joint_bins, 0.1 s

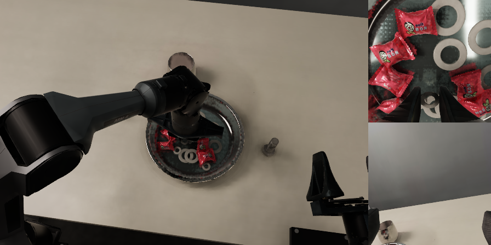R joints 11 1 -1 18 5 1, 180 -257 249, 98 20 4, 21 -93 -31, 100. L joints -39 119 -80 -1 57 -38, 275 15 38, 0 0 -100, -11 -99 0, 18. Camera -13 -19 741, 42 6 -91, 13 -99 0

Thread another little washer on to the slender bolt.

128 128 128 128 128 128 255 127 125 127 130 132 139 31
